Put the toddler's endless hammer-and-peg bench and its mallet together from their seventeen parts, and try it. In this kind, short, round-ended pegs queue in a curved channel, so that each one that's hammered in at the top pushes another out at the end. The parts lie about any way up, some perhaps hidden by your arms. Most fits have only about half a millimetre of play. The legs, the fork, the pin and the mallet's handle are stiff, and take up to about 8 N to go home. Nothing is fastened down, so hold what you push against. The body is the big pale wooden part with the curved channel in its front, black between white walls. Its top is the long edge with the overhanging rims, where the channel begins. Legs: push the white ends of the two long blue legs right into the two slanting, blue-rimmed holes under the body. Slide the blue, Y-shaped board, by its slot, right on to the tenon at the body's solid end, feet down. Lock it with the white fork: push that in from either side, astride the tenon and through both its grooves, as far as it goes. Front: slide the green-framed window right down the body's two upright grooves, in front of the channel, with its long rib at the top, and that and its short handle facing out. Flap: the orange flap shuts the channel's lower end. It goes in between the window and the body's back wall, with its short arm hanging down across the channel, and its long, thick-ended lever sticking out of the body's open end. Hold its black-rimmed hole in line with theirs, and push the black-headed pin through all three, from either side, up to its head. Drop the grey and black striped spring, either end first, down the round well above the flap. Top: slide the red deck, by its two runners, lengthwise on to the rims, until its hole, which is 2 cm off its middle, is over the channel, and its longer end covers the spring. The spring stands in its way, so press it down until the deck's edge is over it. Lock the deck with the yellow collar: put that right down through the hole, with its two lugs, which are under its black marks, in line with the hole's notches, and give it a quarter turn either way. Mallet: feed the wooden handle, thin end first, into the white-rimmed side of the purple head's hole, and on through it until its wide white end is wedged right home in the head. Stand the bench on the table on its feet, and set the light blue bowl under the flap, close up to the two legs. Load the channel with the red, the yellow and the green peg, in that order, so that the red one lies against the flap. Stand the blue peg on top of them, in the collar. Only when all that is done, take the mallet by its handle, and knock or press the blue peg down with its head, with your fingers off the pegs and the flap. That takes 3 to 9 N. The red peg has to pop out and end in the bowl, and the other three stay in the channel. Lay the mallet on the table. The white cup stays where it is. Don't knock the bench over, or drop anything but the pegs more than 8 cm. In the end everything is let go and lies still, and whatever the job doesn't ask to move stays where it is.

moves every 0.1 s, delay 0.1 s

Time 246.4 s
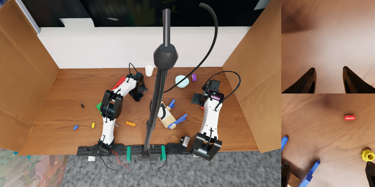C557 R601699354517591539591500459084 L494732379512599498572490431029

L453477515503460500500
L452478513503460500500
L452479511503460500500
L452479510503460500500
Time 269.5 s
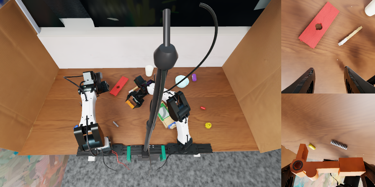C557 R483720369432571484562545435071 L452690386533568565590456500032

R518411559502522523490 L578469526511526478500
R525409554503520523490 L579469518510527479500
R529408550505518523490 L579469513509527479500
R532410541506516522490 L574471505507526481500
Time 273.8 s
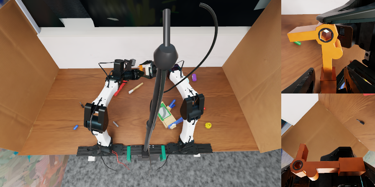C557 R502674403411538524510568428071 L507677400582535546557436448032

L500501500499501500468
L502500498500502499487
L502500498500502499487
L502500498500501499487
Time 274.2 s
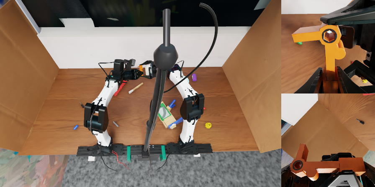C557 R502675403410538524509568427071 L507678400581536546557436449014

L502500498
L502500498
L501500498
L501500498
L501500498
L501500498
L501501498
L501501498
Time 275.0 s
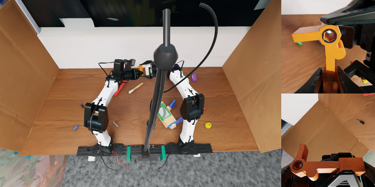C557 R502675403410538524509568428071 L507678401581535546557436448014

L501501498
L501501498
L501501498
L501501498
L501501498
R500500500500501499514 L501501498
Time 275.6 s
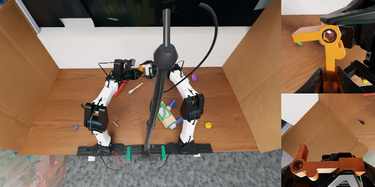C557 R502675403410538524509568428071 L507678401581535546557436448014

R500500500500501499512 L501501498
R501500500500501500508
L496500503
L495499504
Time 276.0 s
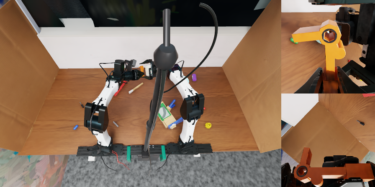C557 R503675403411538525509568427083 L509678399583534544554435447014

L496500504
R516492495505498498500 L499511510511503511490
R531485490510497496500 L502522516520507521490
R555487493520500487500 L509532522527513529490
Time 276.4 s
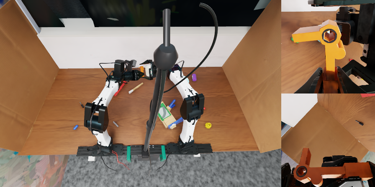C557 R505677402412541523511566426083 L509682399582538542557440444014

R572485498530504480500 L515533525530518532490
R579491496533506472500 L517532523531522532490
R580504493531506466500 L518531522532524531490
R579515489526505462500 L517533518530526530490
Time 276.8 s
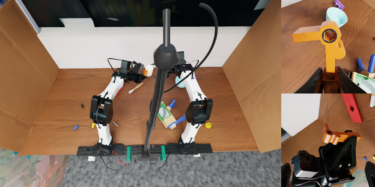C557 R530675401425552541522578442083 L514696404576555534556471423014

R580520486522504460500 L517534516528527529490
R580521479518502458500 L515535513527529527490
R579520474515500457500 L515535511526531526490
R577519466511497456500 L513536508524533525490
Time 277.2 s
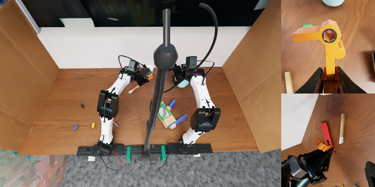C557 R555683396451568555548574453083 L520709405568569524535499406014

R575520461507496455500 L514536506523534524490
R572521455502494455500 L512536504522536522490
R570521451498493456500 L511536502521537521490
R566520445493491458500 L510536500519538520490
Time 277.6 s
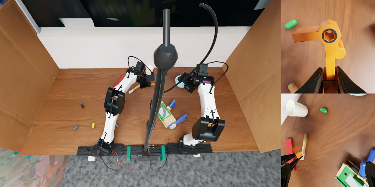C557 R578690382480580556575549456083 L524722403558581513499517401014

R562520442490490460500 L509537498517539519490
R553518443488490464500 L508537496516540517490
R545517444486491469500 L507537494515541516490
R533514451487494478500 L506535491513541515490
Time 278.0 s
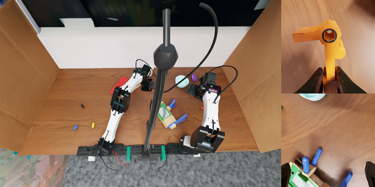C557 R595696365507588546589516458083 L527734399545589501458522412014

R524513458489498486500 L506534490511540513490
R514508474493499492500 L506530489509536511490
R507504485495498495500 L505527488506531510490
R503501492497498497500 L507518485504520507490
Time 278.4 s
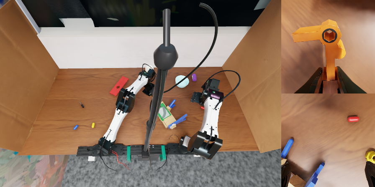C557 R601699356516590540591502458083 L529744393533594491428519434014

R502501493 L511511483503510503490
R502501494 L507506487501505502490
R501501494 L502498493
R501500496 L500488503504501500490
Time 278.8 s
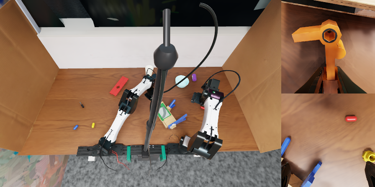C557 R601699355517591538591500459083 L532750388528595487421515440014

R500500497 L499488504504500500490
L499488504504500500490
L499488504504500500490
L500489504503500499490
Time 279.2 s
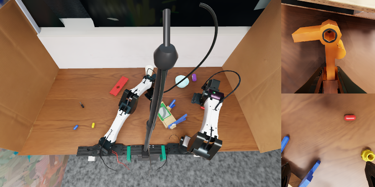C557 R601699354517591538591500459083 L531749388528595488421515440014

L501490504503500499490
L501494503
L500498501
hold
